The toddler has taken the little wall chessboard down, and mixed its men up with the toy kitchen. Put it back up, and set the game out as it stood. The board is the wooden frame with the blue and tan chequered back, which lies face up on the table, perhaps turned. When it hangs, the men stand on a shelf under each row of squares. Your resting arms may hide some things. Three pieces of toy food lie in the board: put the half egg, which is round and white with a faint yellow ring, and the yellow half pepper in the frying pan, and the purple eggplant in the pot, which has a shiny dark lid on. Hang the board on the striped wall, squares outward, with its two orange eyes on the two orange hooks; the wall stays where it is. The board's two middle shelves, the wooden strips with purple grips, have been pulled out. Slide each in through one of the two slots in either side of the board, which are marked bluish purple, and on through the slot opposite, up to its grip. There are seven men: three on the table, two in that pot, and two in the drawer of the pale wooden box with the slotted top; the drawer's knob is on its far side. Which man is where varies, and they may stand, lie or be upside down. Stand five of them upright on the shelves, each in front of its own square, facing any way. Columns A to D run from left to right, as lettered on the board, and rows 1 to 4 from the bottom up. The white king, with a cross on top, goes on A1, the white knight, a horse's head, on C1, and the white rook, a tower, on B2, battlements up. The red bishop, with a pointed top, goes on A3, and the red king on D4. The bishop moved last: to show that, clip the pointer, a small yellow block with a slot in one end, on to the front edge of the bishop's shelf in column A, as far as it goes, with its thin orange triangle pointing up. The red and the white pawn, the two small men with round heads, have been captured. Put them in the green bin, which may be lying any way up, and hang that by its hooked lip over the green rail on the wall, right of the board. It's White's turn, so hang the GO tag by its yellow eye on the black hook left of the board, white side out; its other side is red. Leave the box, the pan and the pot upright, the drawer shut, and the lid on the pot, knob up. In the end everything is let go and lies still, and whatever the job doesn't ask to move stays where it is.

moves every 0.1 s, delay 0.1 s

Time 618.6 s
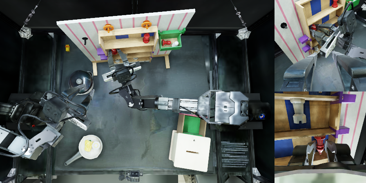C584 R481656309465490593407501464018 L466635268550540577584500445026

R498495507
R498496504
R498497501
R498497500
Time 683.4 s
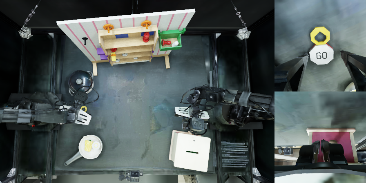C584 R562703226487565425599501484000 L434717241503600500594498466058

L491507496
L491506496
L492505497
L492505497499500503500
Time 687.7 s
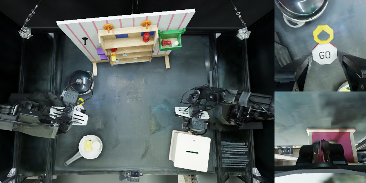C584 R562703226487565425599501484000 L438692253505593538597505476043

L513476522521496498490
L513476524521496499490
L513475524522496498490
L514475526522496498490
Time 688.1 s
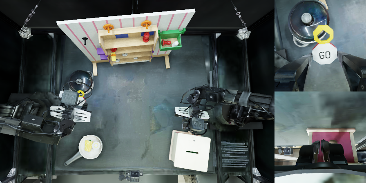C584 R562703226487565425599501484000 L442683262504580560598508483043

L514475526522496498490
L514475527522496498490
L514475528522496497490
L514474530522495497490
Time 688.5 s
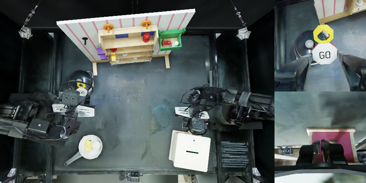C584 R562703226487565425599501484000 L447674272504561579599509489043

L513474532522494497490
L514474533522494497490
L513474534522495497490
L514474534522495497490
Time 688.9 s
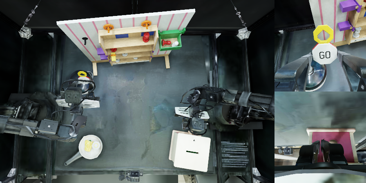C584 R562703226487565425599501484000 L452665283500538592600507497043

L513473535522495497490
L513473537522495497490
L513473537522495497490
L512476533519495497490
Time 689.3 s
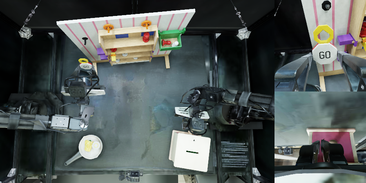C584 R562703226487565425599501484000 L456656296496513599600504503043

L511480528516496497490
L506489516510498498490
L503495507505499499490
L501499501
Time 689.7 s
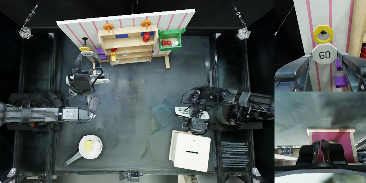C584 R562703226487565425599501484000 L458651304493499600600501507043

L502500499
hold
hold
hold
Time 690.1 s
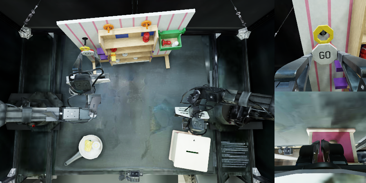C584 R562703226487565425599501484000 L459651304493499600600501507043

hold
hold
hold
hold
hold
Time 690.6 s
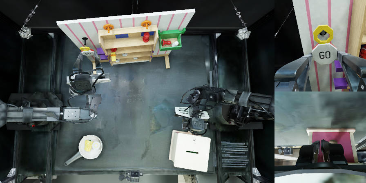C584 R562703226487565425599501484000 L459651304493499600600501507043

L500501504496501499490
L500502509492502500490
L499501512493502499490
L497500513496500499490
L497500513
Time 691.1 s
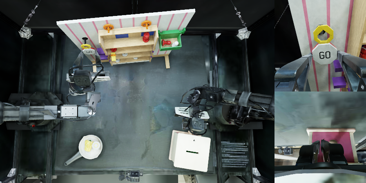C584 R562703226487565425599501484000 L459652307495505600600500505043

L498499511
L498498508
L498499507
L499500507
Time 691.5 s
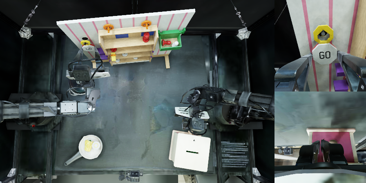C584 R562703226487565425599501484000 L459652309494506600600500506043

L498501508
L498503506
L498505504
L498505503
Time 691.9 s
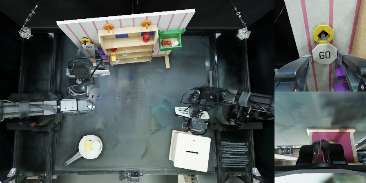C584 R562703226487565425599501484000 L459653311494506600600499506043

L498505503
L497504502
L498503501
L497503501
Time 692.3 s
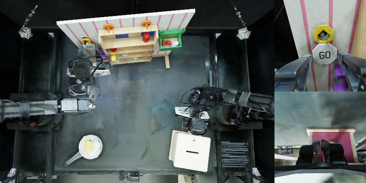C584 R562703226487565425599501484000 L459653311494506600600499506043

L497503501
L497503501
L497503501
L498503501
L498502501
L498503501
L498503501
L498503501
L498502501
L498503501
L499502501
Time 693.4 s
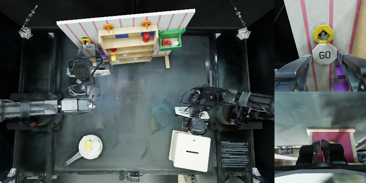C584 R562703226487565425599501484000 L458654311494506600600500506043

hold
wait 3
L500500500499500501517
L500500500500500501517
L500500499500500500515
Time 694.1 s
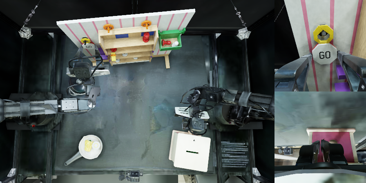C584 R562703226487565425599501484000 L458654311494506600600500506056

hold
hold
hold
hold
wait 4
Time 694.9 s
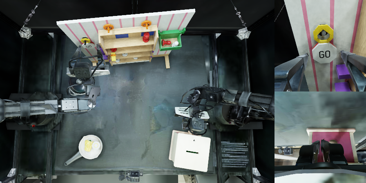C584 R562703226487565425599501484000 L458654311494506600600500506058

hold
L501498488
L502499476
L503498466
L503497464
L503496466
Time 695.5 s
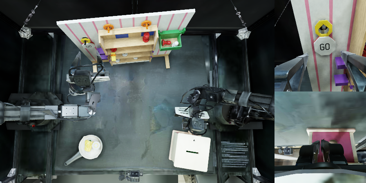C584 R562703226487565425599501484000 L458654302494506600600501506058

L503496471
L504496475
L503497483
L503497486
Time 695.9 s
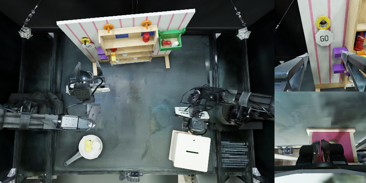C584 R562703226487565425599501484000 L459653294494506600600501506058

L503498487
L504497487
L504497489
L504497491
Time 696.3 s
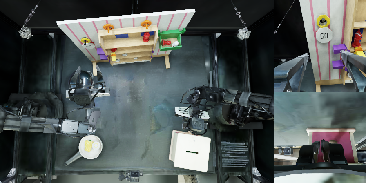C584 R562703226487565425599501484000 L459653290493506600600501507058

L503498491
L503498491
L503497491
L503497494
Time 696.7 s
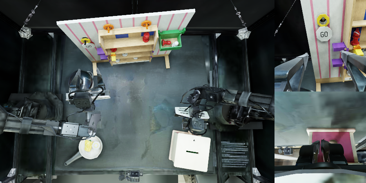C584 R562703226487565425599501484000 L459653288493505600600502507058

L503498496
L503499498
L503498498
L503498498
L503498498
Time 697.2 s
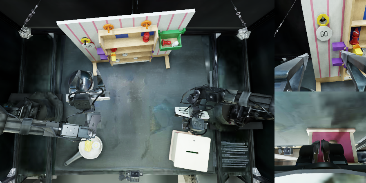C584 R562703226487565425599501484000 L459652287493506600600501507058

L503499498
L502499499
hold
hold
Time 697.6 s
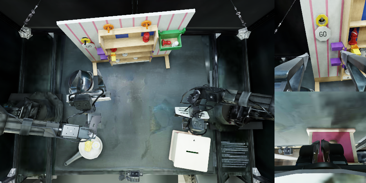C584 R562703226487565425599501484000 L460652287494506600600501506058

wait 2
R500490507
R500480513
R498472520500501500540
R498469522500501500540
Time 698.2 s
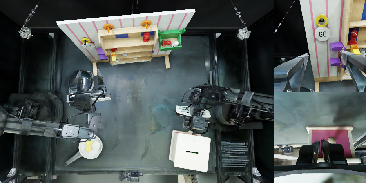C584 R562698230488564424599500484010 L460652287494506600600501506058

R499470521500501501540
R499471520500500501520
R498481514500500501507
R498490507
